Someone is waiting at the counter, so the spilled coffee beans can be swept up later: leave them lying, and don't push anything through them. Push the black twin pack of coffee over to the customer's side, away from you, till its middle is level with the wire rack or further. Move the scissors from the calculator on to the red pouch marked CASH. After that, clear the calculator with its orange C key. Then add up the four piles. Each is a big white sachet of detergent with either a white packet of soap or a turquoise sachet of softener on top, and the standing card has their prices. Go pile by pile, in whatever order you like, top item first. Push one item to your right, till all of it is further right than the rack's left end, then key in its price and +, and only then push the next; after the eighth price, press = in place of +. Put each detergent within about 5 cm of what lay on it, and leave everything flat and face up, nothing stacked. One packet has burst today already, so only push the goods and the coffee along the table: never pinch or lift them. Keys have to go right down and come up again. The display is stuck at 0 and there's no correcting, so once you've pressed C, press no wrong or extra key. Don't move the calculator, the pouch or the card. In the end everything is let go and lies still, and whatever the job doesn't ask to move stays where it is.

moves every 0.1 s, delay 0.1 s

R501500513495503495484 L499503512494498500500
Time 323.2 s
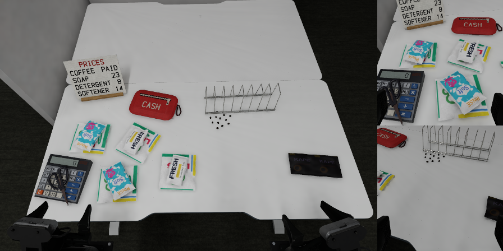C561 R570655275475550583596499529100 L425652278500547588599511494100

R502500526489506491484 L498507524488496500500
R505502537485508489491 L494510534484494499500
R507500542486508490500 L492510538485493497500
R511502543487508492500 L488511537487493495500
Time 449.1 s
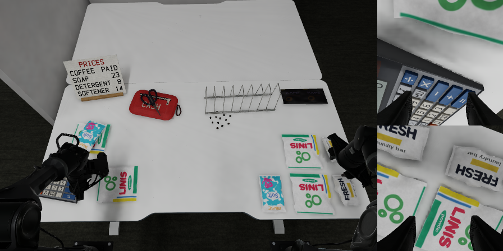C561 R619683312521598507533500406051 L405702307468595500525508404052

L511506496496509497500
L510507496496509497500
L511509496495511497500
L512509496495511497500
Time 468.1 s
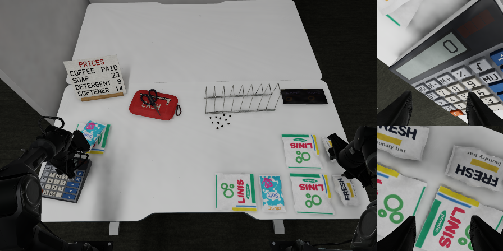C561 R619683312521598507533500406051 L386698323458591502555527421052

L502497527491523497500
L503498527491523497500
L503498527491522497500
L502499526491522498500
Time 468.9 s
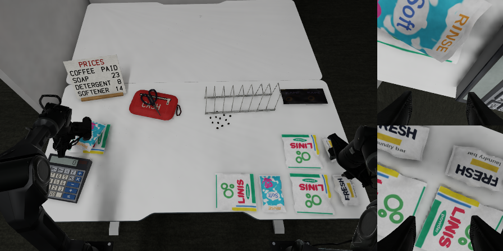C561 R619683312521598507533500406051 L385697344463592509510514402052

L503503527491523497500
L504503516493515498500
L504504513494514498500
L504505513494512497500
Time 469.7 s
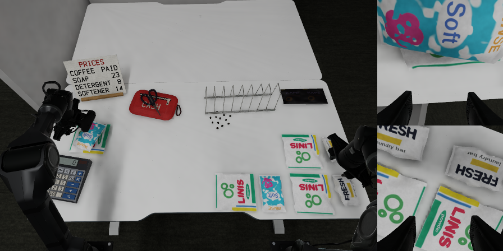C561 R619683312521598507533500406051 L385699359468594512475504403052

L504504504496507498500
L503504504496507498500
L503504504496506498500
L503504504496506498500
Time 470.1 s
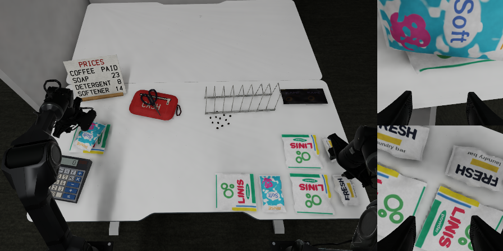C561 R619683312521598507533500406051 L386700362469594513468502405052

L503503502496505498500
L503502500497503498500
L503501497497502498500
L503501496497501498500
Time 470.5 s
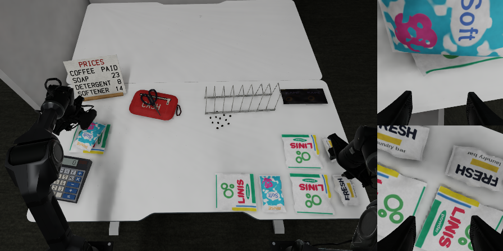C561 R619683312521598507533500406051 L386701364470595513463501407052

L503501495498500498500
L503501495
L503501495
L502501495
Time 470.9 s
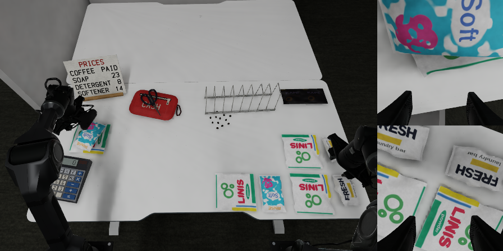C561 R619683312521598507533500406051 L386701364471595513463501407052

L501500496
L501500497
L500499498
hold
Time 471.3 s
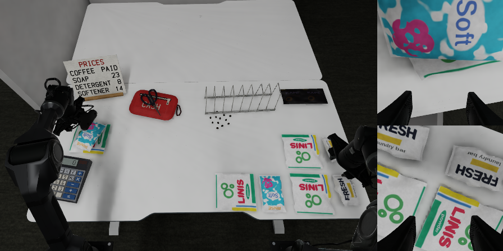C561 R619683312521598507533500406051 L386701363472595511463500407052

hold
L500498501
L500498501
L500498501
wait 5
L500510498
L500521495500501500500
L500526496
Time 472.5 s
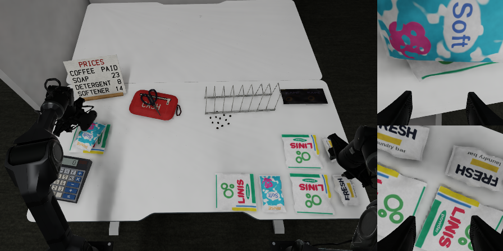C561 R619683312521598507533500406051 L387702362472596510463499407052

L499526501
L503520501
L508517498
L514512495
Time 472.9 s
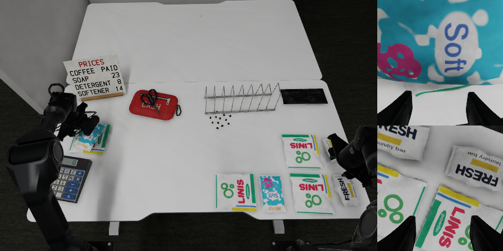C561 R619683312521598507533500406051 L387708361473596510463499407052

L518508495500499501500
L525503494501497501500
L529500493502495501500
L535500491502494501500
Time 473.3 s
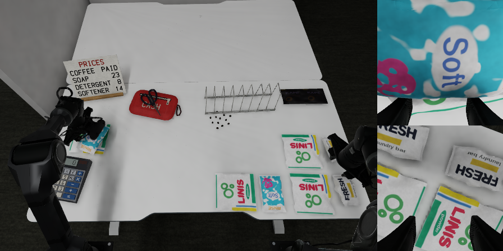C561 R619683312521598507533500406051 L393711357473596507466498406052

L538501490502494501500
L539501491502494501500
L537502491502494501500
L533503493502495501500
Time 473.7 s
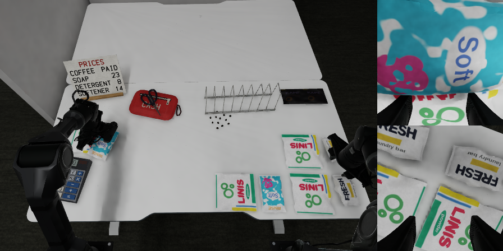C561 R619683312521598507533500406051 L405710352472596506473498404052

L530504494501495501500
L525505496501496501500
L522505496501497501500
L520508495500497502500
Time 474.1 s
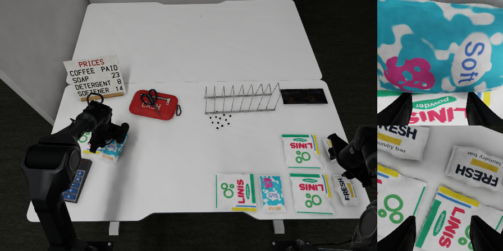C561 R619683312521598507533500406051 L415711351472596506478500402052

L519510494
L519511495500498501500
L519513493499498501500
L525511493499497501500
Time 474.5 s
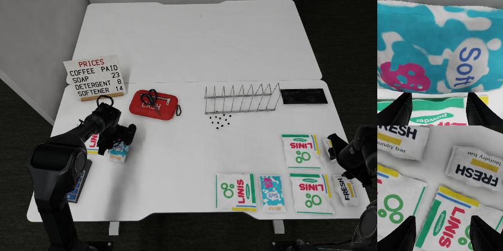C561 R619683312521598507533500406051 L421712349471595506481501402052

L531510492499497501500
L538508491498496500500
L541507490498496500500
L543507491498496499500
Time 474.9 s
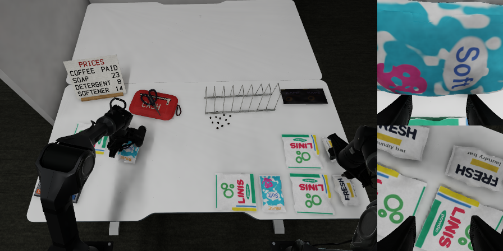C561 R619683312521598507533500406051 L431713347470595506484501401052

L545506493499495497500
L545506494499495495500
L545506494498495494500
L546506494498496494500
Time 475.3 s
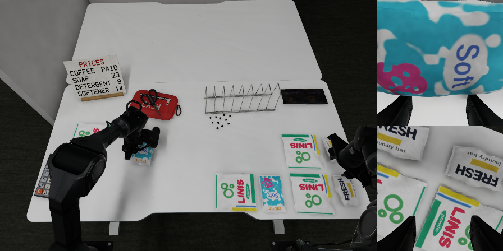C561 R619683312521598507533500406051 L445714345473596504488501401052

L546506494498496493500
L546506494498497493500
L546506495499497493500
L547506496499497493500
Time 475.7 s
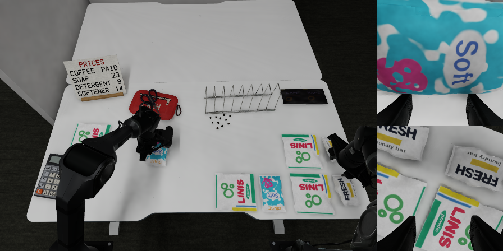C561 R619683312521598507533500406051 L459714343481598502492501400052

L547506496499497493500
L547506496498497493500
L546506496498497493500
L546506496499497493500
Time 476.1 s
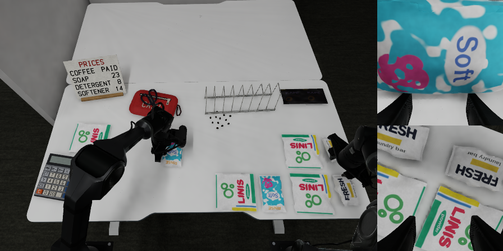C561 R619683312521598507533500406051 L473714342489599502494501400052

L546505496499498493500
L547505496499498493500
L547505497499498493500
L547506497499498493500
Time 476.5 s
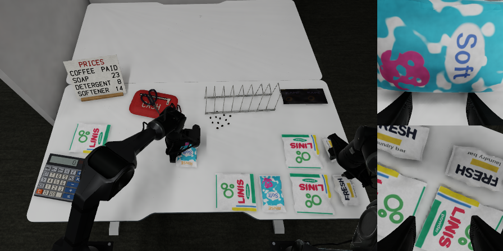C561 R619683312521598507533500406051 L488714341497600501496501400052

L547506497498498493500
L547505497498498493500
L546505497499498493500
L546505497499499493500
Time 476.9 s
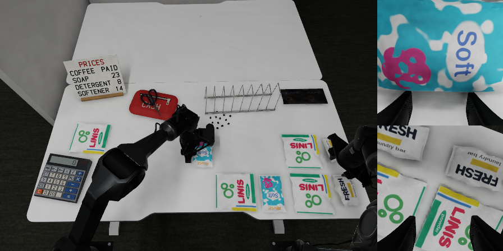C561 R619683312521598507533500406051 L502714341505600501497501400052

L547505497499499492500
L547505496499499491500
L547505496499499489500
L547505497499499488500
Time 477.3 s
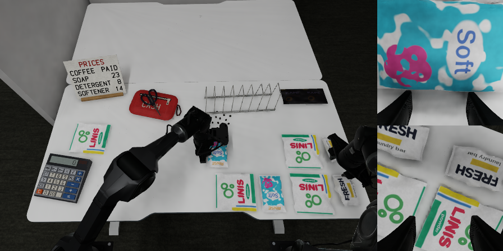C561 R619683312521598507533500406051 L517714341514599501498501400052

L548504498499499487500
L548504498499499485500
L549504497499499485500
L549504497499499483500
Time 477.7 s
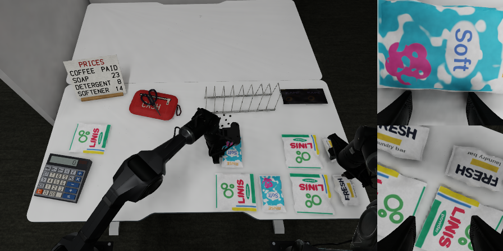C561 R619683312521598507533500406051 L531714340528596500498500400052

L550503499500500481500
L551502500501500478500
L551502501501500476500
L549501502502500475500
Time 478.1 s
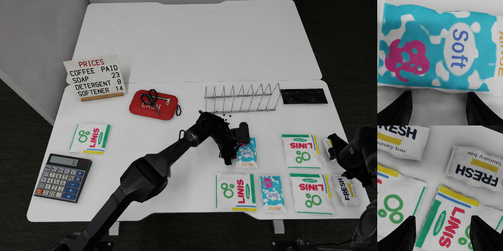C561 R619683312521598507533500406051 L545715339546589498499498400052

L547500502502500475500
L540500502502500478500
L533501501501499482500
L526501500501499486500
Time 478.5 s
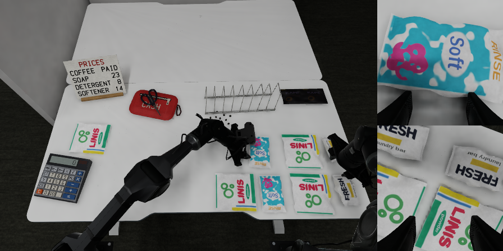C561 R619683312521598507533500406051 L558715339566575497498498400052

L521501501501499488500
L512499501501499492500
L503498501501499496500
L493489501
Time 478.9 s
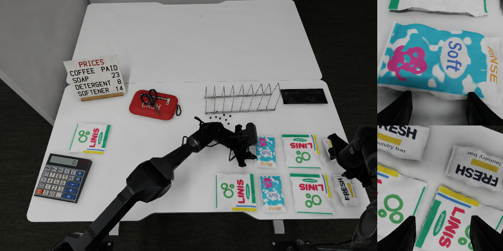C561 R619683312521598507533500406051 L562715338574567497497498400052

L487476502
L486464503502498498500
L486458507502498497500
L491470508502498498500
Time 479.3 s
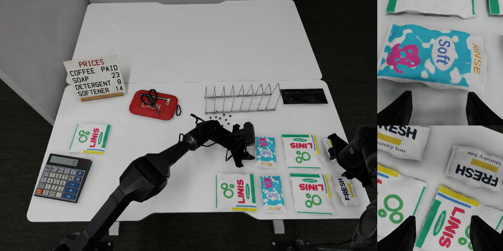C561 R619683312521598507533500406051 L558708337574567496496498400052

L496484506
L499497502
L500502500
hold
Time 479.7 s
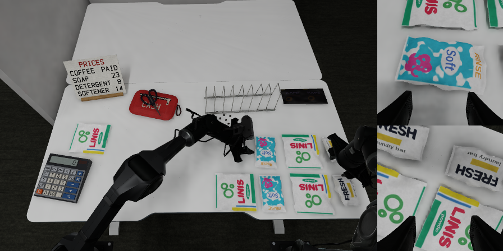C561 R619683312521598507533500406051 L557702339575566498497500400052

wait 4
L487501498499497502500
L474501496499495504500
L464499495499493506500
L461494499500492506500
L459492500500491506500
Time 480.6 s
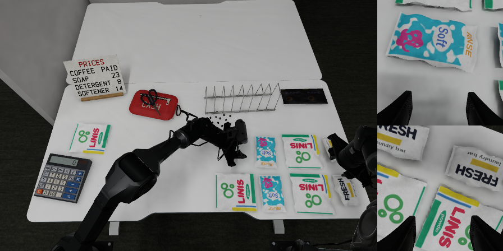C561 R619683312521598507533500406051 L548704335570571498501496400052

L459493499500491506500
L458496498500492507500
L457497498500492507500
L456497498500492507500
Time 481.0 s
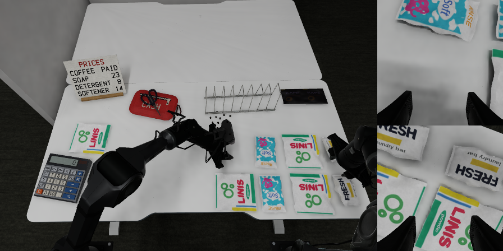C561 R619683312521598507533500406051 L535702333565576503510495401052

L456497498500492507500
L457498497500492508500
L457498497500492508500
L456498497500491508500
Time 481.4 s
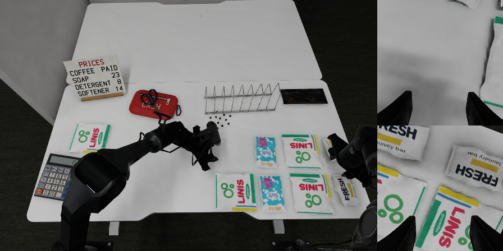C561 R619683312521598507533500406051 L521701331558581506518494402052

L456498497500491508500
L456498497499492508500
L456498497499492508500
L456499496499492508500
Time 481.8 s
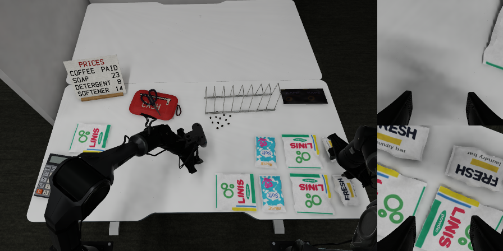C561 R619683312521598507533500406051 L506700329549586509528495404052

L456499495499492508500
L456499495499492508500
L456499496499492508500
L455499495499493508500
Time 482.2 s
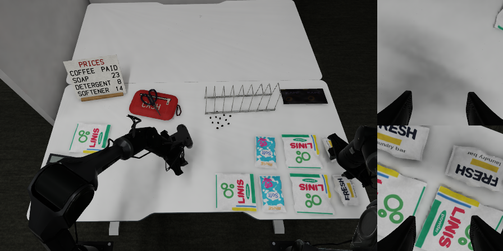C561 R619683312521598507533500406051 L492700327541591511536495407052

L455499494499493508500
L455499493498493509500
L456499492498493509500
L456499491498493509500
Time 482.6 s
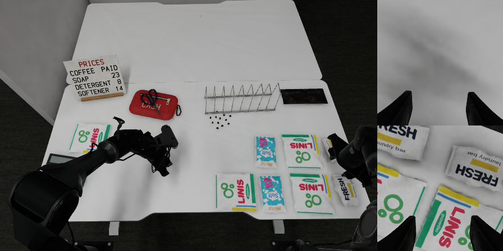C561 R619683312521598507533500406051 L478699326532594514544499410052

L455500491497493508500
L455500491497493508500
L455500491497493508500
L455500491497493509500
